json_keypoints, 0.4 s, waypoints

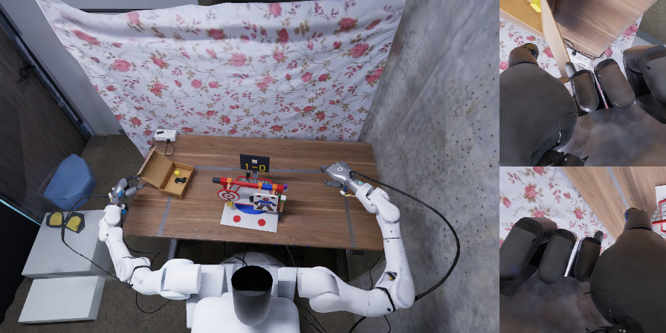R 520 -345 322, 40 12 -91, -86 -27 -42, 41, tips -43 -135 237, -42 -186 237, -13 -139 139, 5 -144 129, 24 -149 124. L 567 613 153, 52 -61 -60, 68 72 -14, 44, tips -60 141 226, -59 194 227, -25 148 130, -6 152 122, 13 163 111. Camera -184 -19 1426, 56 3 -82, 3 -100 -1
{"right": {"points": [471.4, -359.8, 431.1, 546.0, -336.4, 335.1, 493.2, -353.2, 309.4], "thumb": [-43.1, -135.2, 237.0], "index": [-41.8, -186.4, 237.1], "middle": [-12.9, -138.7, 139.4], "ring": [4.9, -143.6, 129.3], "little": [24.0, -148.7, 123.8]}, "left": {"points": [504.2, 686.1, 224.1, 588.9, 636.2, 148.1, 545.2, 589.9, 157.0], "thumb": [-59.7, 140.8, 226.5], "index": [-58.7, 194.1, 226.5], "middle": [-24.8, 147.8, 130.2], "ring": [-5.6, 151.8, 121.9], "little": [12.6, 162.6, 111.0]}}

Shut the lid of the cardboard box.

{"right": {"points": [471.3, -359.6, 431.2, 547.4, -335.9, 335.9, 491.8, -353.5, 308.8], "thumb": [-42.8, -135.9, 236.9], "index": [-41.8, -186.3, 237.1]}, "left": {"points": [515.1, 667.2, 238.2, 601.5, 619.3, 162.3, 555.8, 570.6, 170.9], "index": [-58.6, 193.8, 226.5], "middle": [-24.9, 147.9, 130.0]}}
